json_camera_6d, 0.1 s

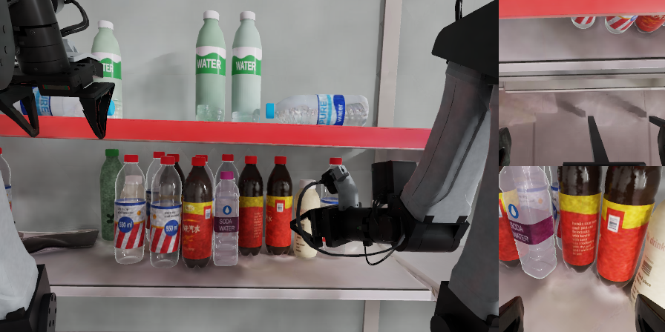R 119 111 600, -62 10 78, 78 -5 63, 76. L -274 -57 450, -3 84 55, 100 4 0, 98. Camera 297, 2 -99 -10
{"right": {"position": [0.119, 0.111, 0.600], "rotation": [-0.100, -0.994, 0.046, 0.776, -0.049, 0.629], "gripper": 0.076}, "left": {"position": [-0.274, -0.057, 0.450], "rotation": [0.021, -0.546, 0.837, 0.999, 0.037, -0.001], "gripper": 0.098}}

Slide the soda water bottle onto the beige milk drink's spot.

{"right": {"position": [0.098, 0.103, 0.612], "rotation": [-0.087, -0.996, 0.013, 0.757, -0.058, 0.651], "gripper": 0.075}, "left": {"position": [-0.274, -0.057, 0.450], "rotation": [0.021, -0.546, 0.837, 0.999, 0.037, -0.001], "gripper": 0.098}}
